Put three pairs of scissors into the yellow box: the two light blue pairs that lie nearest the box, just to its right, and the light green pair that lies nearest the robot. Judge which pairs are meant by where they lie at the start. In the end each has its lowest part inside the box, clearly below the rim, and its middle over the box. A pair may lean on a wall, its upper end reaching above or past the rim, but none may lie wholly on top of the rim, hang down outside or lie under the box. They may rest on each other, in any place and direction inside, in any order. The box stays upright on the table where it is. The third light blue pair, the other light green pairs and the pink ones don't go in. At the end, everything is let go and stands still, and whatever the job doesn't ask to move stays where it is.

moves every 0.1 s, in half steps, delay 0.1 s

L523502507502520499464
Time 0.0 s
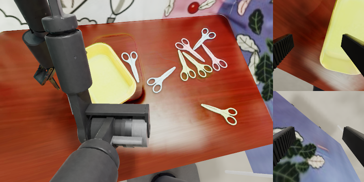C569 R665625330497600497578500437074e688601286 L459628303500600491567507574075e485604264

R493496499 L538504515502540499464
R493496499 L573508522502552499475
R496498500 L601510529504560498495
L618512532503566496505
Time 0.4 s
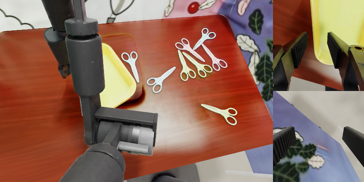C569 R665625330497600497578500437074e688601286 L471630306498600492587505549035e489605263

L623514534503570496500e522504494
L625514533504572498500e508502498
L618516532504572500500
L619522534504572498500
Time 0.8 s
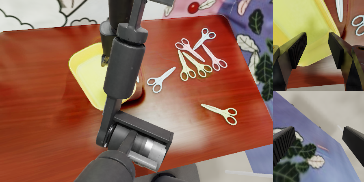C569 R665625330497600497578500437074e688601286 L499633313498600496600501497037e495605262

L620530533502570499500e496486515
L608544530502564499500e480490519
L588556530504562500500
L568560525503554501500
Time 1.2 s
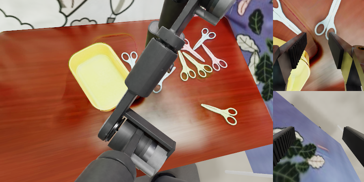C569 R665625330497600497578500437074e688601286 L526641320500600498585499447037e496604264

L549560518503546501500e466492517
L528548513503524501500e460490517
L504538513
L499520512
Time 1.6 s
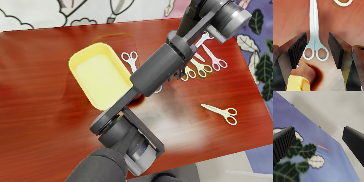C569 R665625330497600497578500437074e688601286 L538652322501600500567499426037e492603266

L494504505e490494507
L494500505
L491500509
L493498508
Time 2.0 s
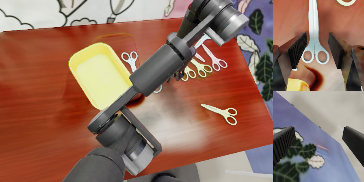C569 R665625330497600497578500437074e688601286 L538654322500600499567499426037e491602267

L495498507
L495500507
L494500505
L494500505
L495500507
L495500507
L494498505
L494498505
L495500507
L490508512
L487516515
L488518512e468488516
L489516510e462486518
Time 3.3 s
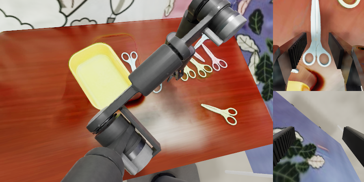C569 R665625330497600497578500437074e688601286 L538656323501600499567499426037e490602267

L482510513502500504495
L488508508501498502495
L492504506500500500492
L494502505500500500492e482492509
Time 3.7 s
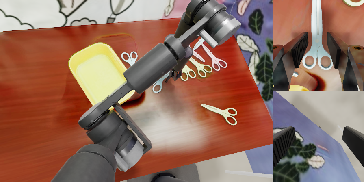C569 R665625330497600497578500437074e688601286 L537658324500600499567499426032e486601269

L493500508503500501492e484490508
L489498510503500501492
L493498508501500502492
L493500508501500502492
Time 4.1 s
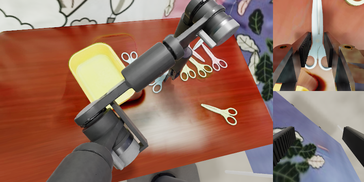C569 R665625330497600497578500437074e688601286 L537658324500600499567499426020e484600269

L495500507502500499492
L494500505502500499494
L494500505501500502495
L495500507501500502495
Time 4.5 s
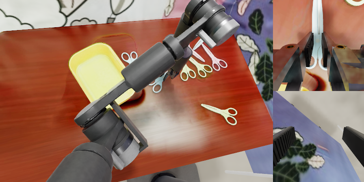C569 R665625330497600497578500437074e688601286 L537658324500600499567499426013e484600269

L495498507502500499495
L495488507502500499506
L492480506
L495464507
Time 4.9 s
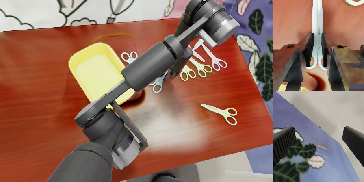C569 R665625330497600497578500437074e688601286 L537658324500600499567499426013e484599270

L495452509e485468525
L494454510e482466527
L488456512
L492476511
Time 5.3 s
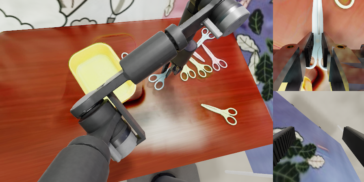C569 R665625330497600497578500437074e688601286 L537649323500600499567499426013e483595273

L495492509
L495498507
L495498507
L495498507
L495500507
L495500504
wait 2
L492478502500490500500
L484454499500482500500
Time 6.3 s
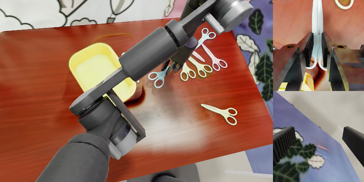C569 R665625330497600497578500437074e688601286 L536646324500600499569499427013e482594274

L450446493500454500500
L416446487502426499500e457508494
L397464481502414499500e445524482
L379482481501406502500
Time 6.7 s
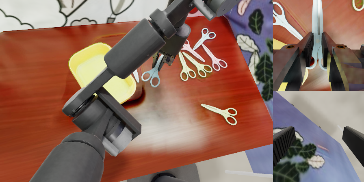C569 R665625330497600497578500437074e688601286 L523635322500600499593500463013e478595273

L378500477500406500500
L381508475501410497500
L383526475499426498500
L388542476500440500500
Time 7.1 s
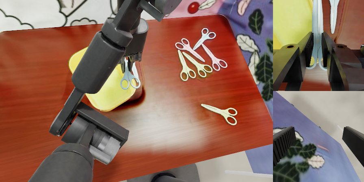C569 R665625330497600497578500437074e688601286 L498635317501600500595500531013e469604265

L413562480500468500500
L435578485498494501500
L456574488
L475566490
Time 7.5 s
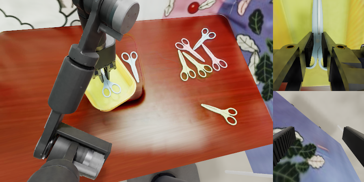C569 R665625330497600497578500437074e688601286 L482648314501600500586500550013e460612255

L488550495e504524471
L494536496e512518479
L501518497
L499504498
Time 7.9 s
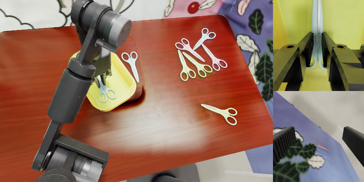C569 R665625330497600497578500437074e688601286 L479657313500600499586501551013e459616250

hold
hold
L500498500502500499518
L500498500502500499518
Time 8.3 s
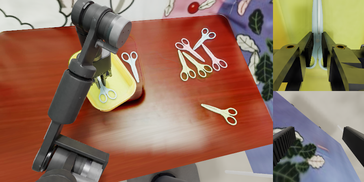C569 R665625330497600497578500437074e688601286 L479657312500600499586501551015e459616249

L500498500500500500514
L498496501
L507474505
L515454513
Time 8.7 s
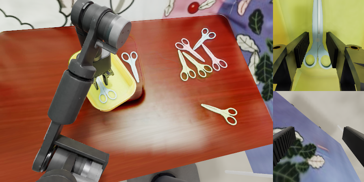C569 R665625330497600497578500437074e688601286 L479656313500600499586501551029e460616250

L529426524500504500500e541466553
L537404531499508503500e551450569
L561406548500514504500
L576416561500520504500
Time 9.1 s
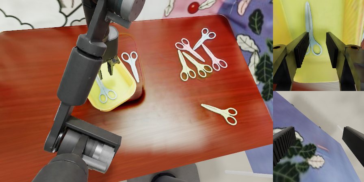C569 R665625330497600497578500437074e688601286 L485641317498600498588503548029e468608261

L590454567498522505500
L598488573499520507500
L575534553499516507500
L550572534498514505500e503486512
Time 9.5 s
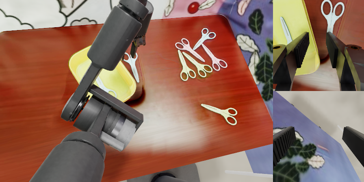C569 R665625330497600497578500437074e688601286 L503635331494600498594507534029e478595273

L521580512497508504500e481506498
L494572501
L494558496
L496544495
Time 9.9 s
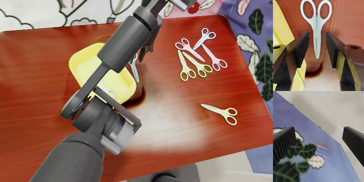C569 R665625330497600497578500437074e688601286 L509649334492600497596508528029e477595273

L496522497
L496506497e486496503
Le487494504
L495500503
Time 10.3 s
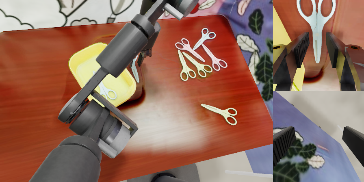C569 R665625330497600497578500437074e688601286 L508654333492600497595509528029e476597272

hold
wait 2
L499508498
L499518498
L499520498
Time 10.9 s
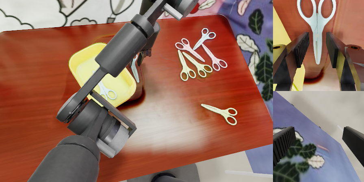C569 R665625330497600497578500437074e688601286 L508655334492600497596509528029e475597272

L501516497
L501512497e482494504
L499510498e478492506
L490504503501500502495
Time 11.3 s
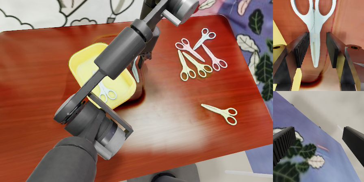C569 R665625330497600497578500437074e688601286 L509658333492600497596508528030e474598271

L496500502500500500495
L498500501500500500492
L500500500500498500492
L500500500500500500492
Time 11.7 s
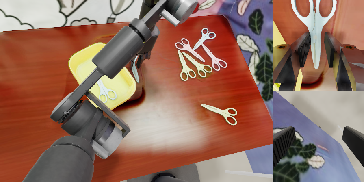C569 R665625330497600497578500437074e688601286 L509658334492600497596508528022e472597272

L500502500500500500492
L499502498500500500493
L497500499500500500494
L498500501500500500495
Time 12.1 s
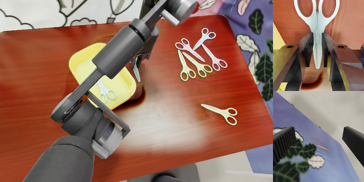C569 R665625330497600497578500437074e688601286 L509658334493600498596508528014e472597272

L500500500500500500495
L500500500500500500506
L500490500
L500480500
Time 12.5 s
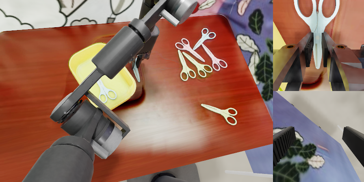C569 R665625330497600497578500437074e688601286 L509658334492600497596508528013e472597272

L500466500
L501452502
L502454504
L501460502e490474516
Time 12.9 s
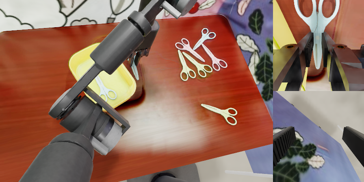C569 R665625330497600497578500437074e688601286 L507651333491600497595509529013e472594274

L501478502e488480512
L495492504
hold
hold
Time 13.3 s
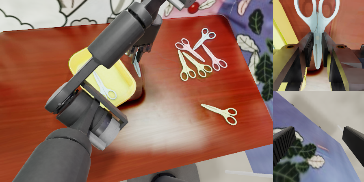C569 R665625330497600497578500437074e688601286 L508646334492600497596508528013e471591275

hold
L493474495500494500500
L488446490501488497500
L468424475504482494500
L445412460505474493500
L424460444505472491500
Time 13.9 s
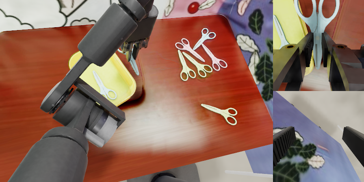C569 R665625330497600497578500437074e688601286 L503634329494600497592506540013e468592274

L411510432505472491500
L431564445502478495500
L459600466501486497500
L477598476499492498500
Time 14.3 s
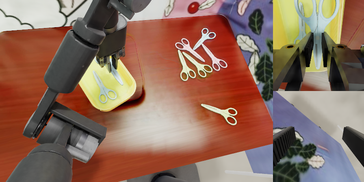C569 R665625330497600497578500437074e688601286 L488638318500600500583500555013e458603264

L488584484e498544454
L494558492e507530470
L501540493
L501520497
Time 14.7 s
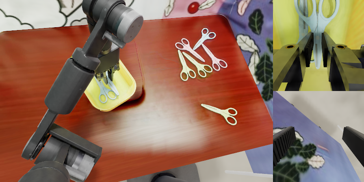C569 R665625330497600497578500437074e688601286 L485653316501600500581500558013e455611255

L499506498
hold
hold
L502500499500502500526
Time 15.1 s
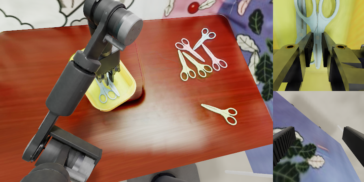C569 R665625330497600497578500437074e688601286 L486655315501600499581500558013e455612254

L500498500500502500526
L500496500500500500519
L500494500
L500478500
